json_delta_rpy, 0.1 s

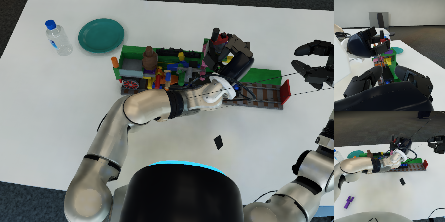R 398 -243 245, 25 95 -18, 97 -25 0, 24, tips -15 63 132, -15 95 129, -51 38 63. L 422 -62 251, 87 48 11, 48 -87 4, 41, tips 6 55 128, 7 104 135, 43 37 57. Camera -4 10 699, 44 6 -90, 14 -99 0

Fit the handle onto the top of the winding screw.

{"right": {"grip": 0.32}, "left": {"position": {"x": -0.5, "y": 0.1, "z": 1.3}, "grip": 0.00}}
